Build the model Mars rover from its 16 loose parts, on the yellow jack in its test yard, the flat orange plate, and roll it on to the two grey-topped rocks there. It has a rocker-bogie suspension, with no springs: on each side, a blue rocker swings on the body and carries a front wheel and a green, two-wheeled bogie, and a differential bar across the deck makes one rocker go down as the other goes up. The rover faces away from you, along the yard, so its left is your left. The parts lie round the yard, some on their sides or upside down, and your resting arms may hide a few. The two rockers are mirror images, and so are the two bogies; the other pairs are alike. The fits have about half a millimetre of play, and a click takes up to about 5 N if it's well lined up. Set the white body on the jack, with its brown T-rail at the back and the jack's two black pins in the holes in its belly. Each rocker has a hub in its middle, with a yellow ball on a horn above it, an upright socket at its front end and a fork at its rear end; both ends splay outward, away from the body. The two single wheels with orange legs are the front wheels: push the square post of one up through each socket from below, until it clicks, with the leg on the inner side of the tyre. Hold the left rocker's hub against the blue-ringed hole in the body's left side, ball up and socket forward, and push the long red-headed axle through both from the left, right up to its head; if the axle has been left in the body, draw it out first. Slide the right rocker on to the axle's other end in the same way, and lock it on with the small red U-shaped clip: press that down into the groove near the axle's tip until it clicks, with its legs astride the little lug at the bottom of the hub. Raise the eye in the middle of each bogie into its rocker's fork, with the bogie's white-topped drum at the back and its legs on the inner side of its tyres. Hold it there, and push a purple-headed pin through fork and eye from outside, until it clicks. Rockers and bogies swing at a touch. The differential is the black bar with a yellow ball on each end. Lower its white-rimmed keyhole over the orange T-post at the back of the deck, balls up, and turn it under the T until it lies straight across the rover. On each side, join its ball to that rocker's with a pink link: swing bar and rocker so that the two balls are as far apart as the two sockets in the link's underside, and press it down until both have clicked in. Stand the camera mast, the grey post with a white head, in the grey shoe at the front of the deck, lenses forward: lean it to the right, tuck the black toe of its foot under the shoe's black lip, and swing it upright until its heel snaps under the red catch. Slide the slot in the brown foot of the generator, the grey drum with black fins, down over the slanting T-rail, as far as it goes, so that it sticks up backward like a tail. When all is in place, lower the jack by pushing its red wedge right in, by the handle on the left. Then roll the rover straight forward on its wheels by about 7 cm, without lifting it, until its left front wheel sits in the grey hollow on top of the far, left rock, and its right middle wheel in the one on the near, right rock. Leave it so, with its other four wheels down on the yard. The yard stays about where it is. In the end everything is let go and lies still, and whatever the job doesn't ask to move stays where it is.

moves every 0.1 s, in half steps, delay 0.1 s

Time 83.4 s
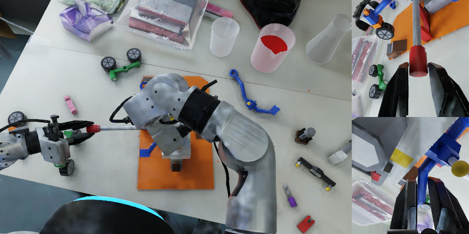C568 R488643304500595532417518447010e526591273 L456645298582541540499570429018e406610242

L501496496
hold
hold
hold
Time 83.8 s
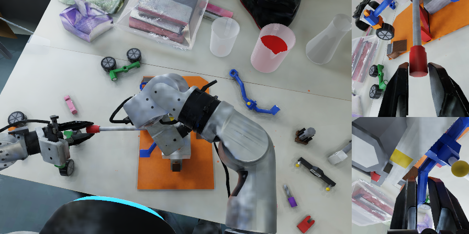C568 R488643304500595532418518446010e526591273 L456645297582541539499571429018e406609241

L499498494
L500496490
L501496492
L500498498
L498496502
